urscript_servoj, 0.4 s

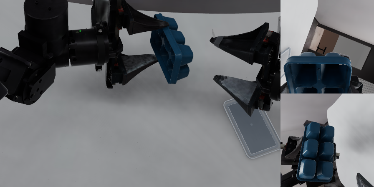R joints 6 106 38 40 -56 69, 369 -127 152, 41 87 -27, -19 -21 -96, 87. L joints -24 129 62 52 47 -95, 411 -30 133, 28 -94 -19, 36 -8 93, 64. Camera 72 -24 684, 41 3 -91, 7 -100 0
servoj([0.1020, 1.8549, 0.6589, 0.7059, -0.9795, 1.1998]) # right
rq_move(3) # right
servoj([-0.4206, 2.2521, 1.0803, 0.9132, 0.8219, -1.6534]) # left
rq_move(69) # left

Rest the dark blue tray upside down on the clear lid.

servoj([0.1276, 1.9231, 0.6636, 0.9694, -0.9866, 1.4990]) # right
rq_move(0) # right
servoj([-0.4245, 2.3583, 1.1209, 1.2604, 0.8852, -1.8052]) # left
rq_move(106) # left
